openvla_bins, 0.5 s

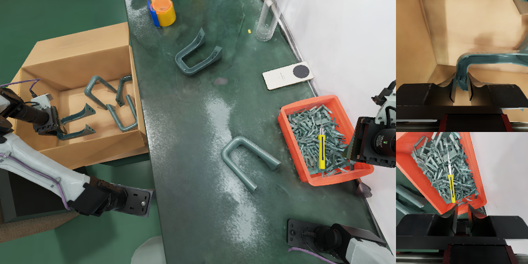R 396 54 462, 16 -3 99, 98 16 -16, 26. L -584 -1 772, 1 20 98, 95 -31 5, 26. Camera 610, -8 -29 -95

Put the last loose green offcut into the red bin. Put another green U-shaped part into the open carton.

128 128 128 128 128 128 77 131 139 166 130 130 136 0
